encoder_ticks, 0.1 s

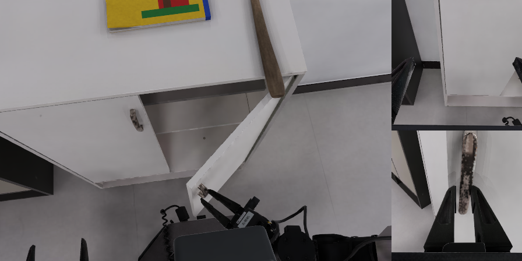R joints 80 84 -35 -47 -36 -6, 178 -4 -122, 70 70 -9, 71 -70 2, 16. L joints -3 -1 -2 3 2 0, 128 334 -257, 99 0 -15, 1 -100 5, 106. Camera 105 30 544, 30 -4 -95, -13 -99 0
2961,3006,1651,1517,1639,1983,16,2018,2031,2030,2080,2075,2044,106

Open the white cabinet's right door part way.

2961,3007,1653,1514,1640,1990,35,2018,2031,2030,2080,2075,2044,106
